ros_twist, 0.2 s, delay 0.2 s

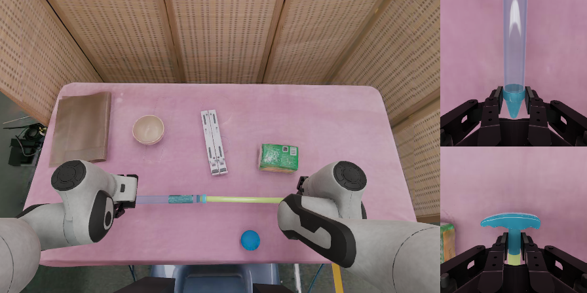R 385 -271 68, 0 0 -100, -100 -5 0, 17. L 353 310 71, 1 0 -100, -100 -8 -1, 30. Camera 240 1 877, 37 1 -93, 6 -100 2

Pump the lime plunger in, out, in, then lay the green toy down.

right_twist: {linear: {x: -0.003, y: 0.139, z: 0.008}, angular: {x: 0.00, y: 0.00, z: 0.00}}
right_gripper: {position: 0.000}
left_twist: {linear: {x: 0.003, y: 0.000, z: 0.009}, angular: {x: 0.00, y: 0.00, z: 0.00}}
left_gripper: {position: 0.000}
